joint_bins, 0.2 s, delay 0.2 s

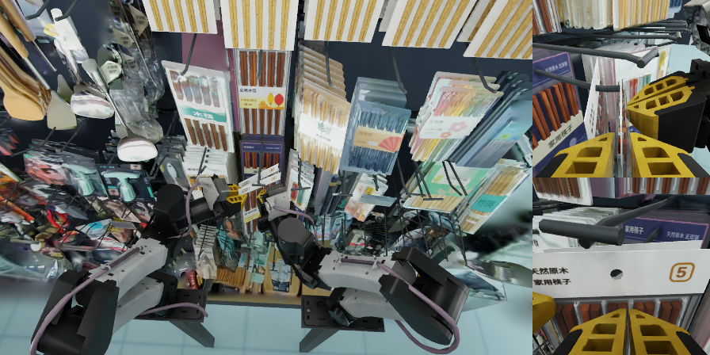R joints 56 65 11 48 31 2, 247 -16 978, 90 42 -9, 42 -91 2, 0. L joints -16 56 11 39 46 4, 235 42 990, 48 -87 -8, -88 -48 0, 9. Camera -170 -27 1713, 54 1 -84, 5 -100 2

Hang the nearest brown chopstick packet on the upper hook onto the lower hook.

123 134 129 134 123 128 0 124 128 128 127 115 129 0
